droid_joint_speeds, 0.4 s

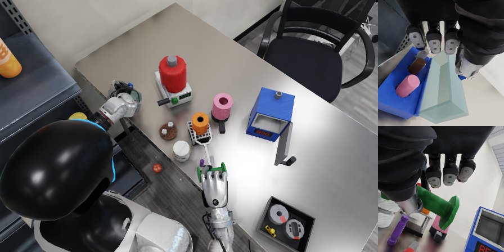R joints 24 -26 -6 -16 -90 -12 -50, 212 -190 82, 65 34 -68, -60 -31 -73, 20, tips 13 -87 135, 13 -121 134, 15 -88 86, 26 -92 78, 38 -100 70. L joints -64 27 -27 35 -40 48 65, 449 171 55, 81 -31 -51, 26 95 -16, 0, tips 10 96 125, 8 111 123, 11 95 81, 26 99 78, 41 102 69. Camera 1 -184 781, 43 13 -89, 28 -96 0

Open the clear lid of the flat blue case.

[0.00, 0.00, 0.00, 0.00, 0.00, 0.00, 0.00, 1.00, 0.000, 0.000, 0.000, 0.000, 0.000, 0.000, 0.000, 0.000, 0.000, 0.000, 0.000, 0.000, 0.000, 0.000, 0.000, -0.01, -0.01, 0.01, 0.05, 0.00, -0.03, -0.01, 1.00, 0.000, 0.000, 0.000, 0.000, 0.000, 0.000, 0.000, 0.000, 0.000, 0.000, 0.000, 0.000, 0.000, 0.000, 0.000]
